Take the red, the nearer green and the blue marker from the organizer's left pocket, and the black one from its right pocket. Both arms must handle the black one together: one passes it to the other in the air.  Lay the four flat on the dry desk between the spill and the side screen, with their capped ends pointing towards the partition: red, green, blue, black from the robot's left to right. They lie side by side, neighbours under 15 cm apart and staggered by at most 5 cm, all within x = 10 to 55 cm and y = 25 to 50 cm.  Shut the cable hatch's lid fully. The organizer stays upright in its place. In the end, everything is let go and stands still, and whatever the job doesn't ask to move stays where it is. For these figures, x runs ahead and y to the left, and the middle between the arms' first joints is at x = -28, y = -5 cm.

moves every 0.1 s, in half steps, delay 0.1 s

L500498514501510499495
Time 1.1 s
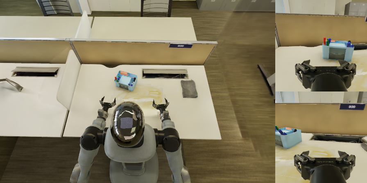C561 R546801393489528595599500512102e565776231 L435799397518525595598498482101e400775238

L502494527503520497494
L494492542504528499487
L497494548506532497490
L492496554506532497485
L493500552504534499489
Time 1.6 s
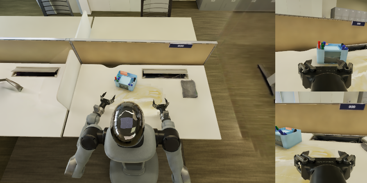C561 R546801393489528595599500512102e565776231 L436796407542521588591496458086e390776250

L489498554504534499484
L489498554504532496489
L490500552504532496484
L492502554503532497489
L490500555504532499485
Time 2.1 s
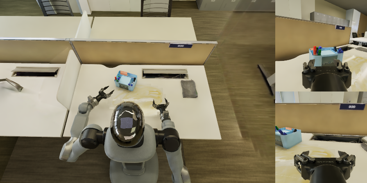C561 R546801393489528595599500512102e565776231 L437794419569515571572496431063e377776275

L490498555504532496490
L490502555504532496485
L489502557503532497489
L487502552503530497484
L486502545503524497489
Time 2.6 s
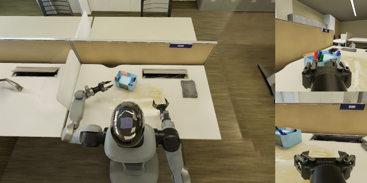C561 R546801393489528595599500512102e565776231 L437791431588509546546498411042e375775304

L492506537500518497493
L494506523499508499500
L494504520499506499490e500478542
L500504514500512500491e500472551
L494500520500510500494
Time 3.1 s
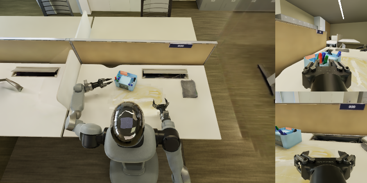C561 R546801393489528595599500512102e565776231 L437791437594507534534499406028e379770324

L493500518501508499500
L500502517501510499500
L500502517500510497500e512470554
L497500514499506499500e504468541
L494510506
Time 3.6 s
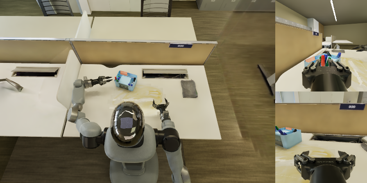C561 R546801393489528595599500512102e565776231 L437790440596505526526499404027e382765334

L494502503
hold
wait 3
L514498506503500500500
L531498508
L542500508
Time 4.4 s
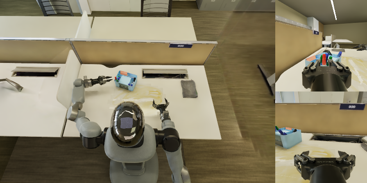C561 R546801393489528595599500512102e565776231 L439790442596505527527500404027e382763336

L542502506503502500500
L534506506e497494503
L530504504e494492503
L516504501499500501473
L504498501500500500473
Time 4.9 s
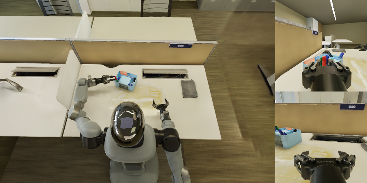C561 R546801393489528595599500512102e565776231 L446790443596505527527501404016e383763337

L501500499500500500484
L500502500500500500485
L500500500500500500485
L501500499500500500485
L501480501489500503490
L500458506476500507490
L503420511484502507490
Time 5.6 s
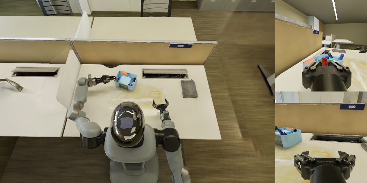C561 R546801393489528595599500512102e565776231 L445785444596510526527491404016e380760337

L510392513494502503490
L510384513
L509380511e472456509
L507424507e480468506
L503476500
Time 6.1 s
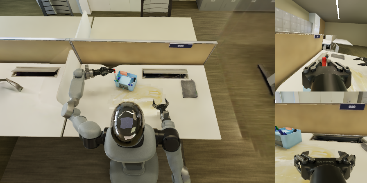C561 R546801393489528595599500512102e565776231 L446761447596511526527490404016e374754337

L503506497
hold
hold
L486504494493492507490
L470504490487484513490
L458498480486480517490
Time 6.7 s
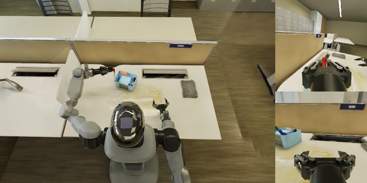C561 R546801393489528595599500512102e565776231 L443764447593518531534486407016e370751333

L459498476482478518490
L455504475480476520490
L453508476482478518490
L450518476482478518490
L446524480482478518490e463454455
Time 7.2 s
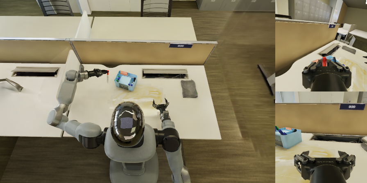C561 R546801393489528595599500512102e565776231 L429767442579540546557477421016e358743319

L448530482483480517490e467452462
L446538483483480517490
L449540483483480517490
L448540485484480516490
L446536486484482516490e480444480
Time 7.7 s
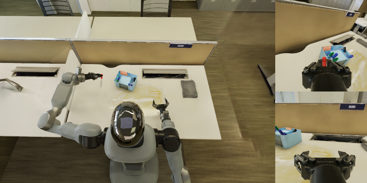C561 R546801393489528595599500512102e565776231 L414776439562558552575476438016e351733311

L445540487484482516490e479422487
L442538487484480516490
L443540486483480517490
L443540486483480517490
L438540486483480517490
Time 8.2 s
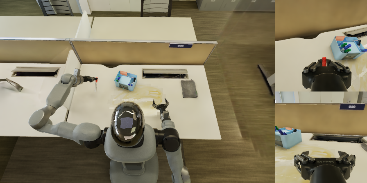C561 R546801393489528595599500512102e565776231 L399787435543574552588479457016e348715310

L431546482482478518490
L426546483480476520490e506426517
L429546483480476520490e511428525
L426544486482476521490e516434530
L429540489485478518490
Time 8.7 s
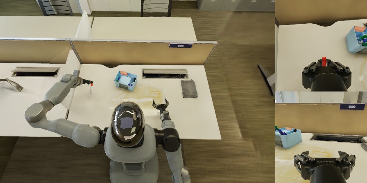C561 R546801393489528595599500512102e565776231 L384798432523586546596487477015e350701315

L438536489484480516490
L438536489483480517490e524454544
L438534492483480517490
L449544500489484514490
L460554503493490510490
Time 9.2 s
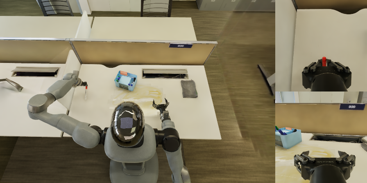C561 R546801393489528595599500512102e565776231 L370809429503594535600498495015e356692325

L477538500494494506490e526480540
L489528506e528476539
L494530511
L494536506
L496524501
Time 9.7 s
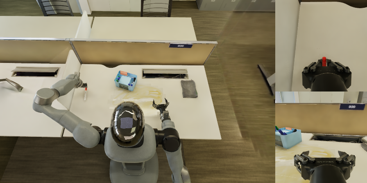C561 R546801393489528595599500512102e565776231 L368817430501594534600500497016e360690333

L499516504e520486525
L500516506e524482530
L496514504
L494514503
L497516503
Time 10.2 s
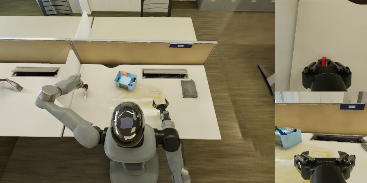C561 R546801393489528595599500512102e565776231 L368821431501594533600500498016e364689338

L500516503e518492521
L500514503e521490524
L497506500
L496502501
hold
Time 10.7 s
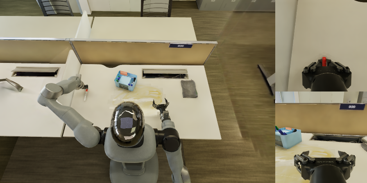C561 R546801393489528595599500512102e565776231 L368824431501594533600500498016e366688341

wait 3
L499498501500500500514
L500496500500500500511
L507466501506504500509
L514434503510506501500e490456465
L550422504516508501500e490448459
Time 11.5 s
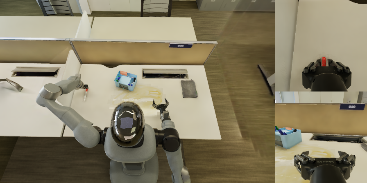C561 R546801393489528595599500512102e565776231 L369815432500592538600502495025e365684337

L581426501517512503500
L600430495517514503500
L599432494517512503500
L602432494518512501500
L600430495518514501500
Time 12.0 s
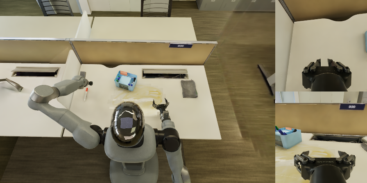C561 R546801393489528595599500512102e565776231 L391797433501585553599507486025e363675329

L596438497516514501500
L591444500516512501500e491498483
L581456498516510504500e490506490
L575468495516510501500
L575478495513512501500
